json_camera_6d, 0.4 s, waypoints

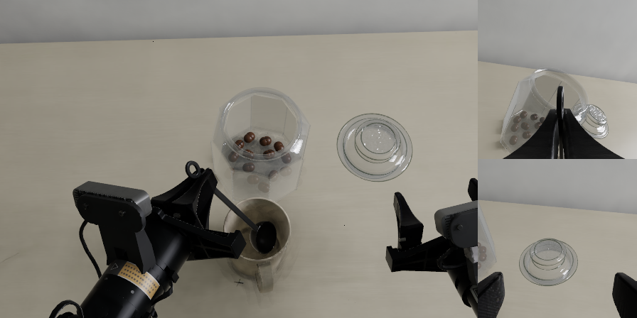R 224 45 771, -17 -64 75, 98 -17 8, 82. L -38 25 726, 44 -68 58, 84 9 -53, 3. Camera 861, 0 -41 -91
{"right": {"position": [0.224, 0.045, 0.771], "rotation": [-0.080, -0.748, -0.659, 0.982, -0.171, 0.076], "gripper": 0.082}, "left": {"position": [-0.038, 0.025, 0.726], "rotation": [-0.314, -0.725, -0.613, 0.841, 0.086, -0.534], "gripper": 0.003}}

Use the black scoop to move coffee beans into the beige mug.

{"right": {"position": [0.224, 0.045, 0.771], "rotation": [-0.080, -0.747, -0.659, 0.982, -0.172, 0.076], "gripper": 0.082}, "left": {"position": [0.018, 0.010, 0.607], "rotation": [0.131, -0.515, -0.847, 0.848, 0.500, -0.173], "gripper": 0.000}}
